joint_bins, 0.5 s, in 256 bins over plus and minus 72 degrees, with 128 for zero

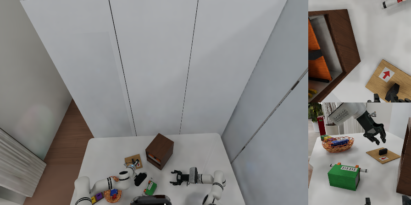R joints 28 113 -32 -32 -130 -95 52, 333 -146 80, 23 85 -48, 97 -24 3, 60. L joints -47 -96 147 89 164 61 -130, 450 122 92, 61 -8 -79, -54 69 -49, 24. Camera -48 -35 1271, 69 -1 -72, -4 -100 -3

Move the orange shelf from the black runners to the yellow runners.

128 128 128 128 128 128 128 255 148 125 120 138 146 120 109 101
